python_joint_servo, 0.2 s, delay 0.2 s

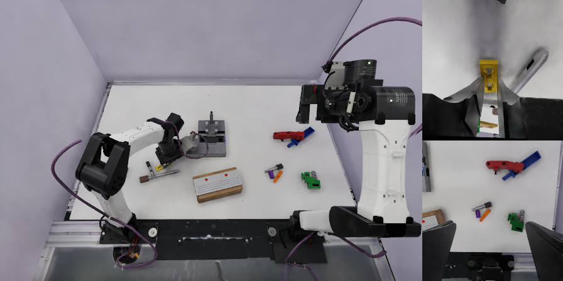R joints -1 80 111 -82 0 -3, 277 -307 343, 63 -1 -78, 0 -100 1, 90. L joints -26 105 66 -50 1 36, 272 201 18, 0 0 -100, -87 -49 0, 19. Camera -109 13 853, 51 -1 -86, -1 -100 1
right.servo_j([-0.025, 1.388, 1.935, -1.430, -0.006, -0.052])
right.gripper.move(0.090)
left.servo_j([-0.449, 1.831, 1.152, -0.879, 0.009, 0.632])
left.gripper.move(0.019)

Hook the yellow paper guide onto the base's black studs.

left.servo_j([-0.490, 1.802, 1.346, -1.104, 0.007, 0.466])
left.gripper.move(0.000)
